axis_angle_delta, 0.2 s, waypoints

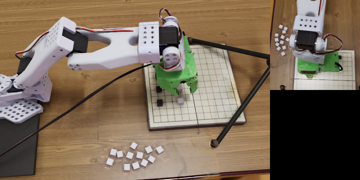R 302 -32 60, 24 -3 -97, -97 1 -24, 22. Camera 190 -262 526, 4 45 -89, 100 -8 0

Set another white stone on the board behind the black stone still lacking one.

position: 0.2 3.7 3.7; rotation: 0.29 -0.94 0.19 4.6; gripper: 2.3
